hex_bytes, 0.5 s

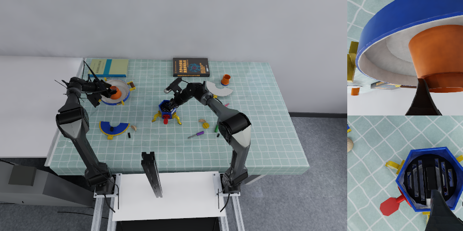R 10 819 581, -43 86 28, 63 6 78, 27. L -343 831 682, 49 71 50, -67 -7 74, 47. Camera 968, 1 85 52, 100 -2 0

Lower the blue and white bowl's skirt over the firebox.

6CC8E5571A358D0B3DB9968E6696A183186AC4DFB8
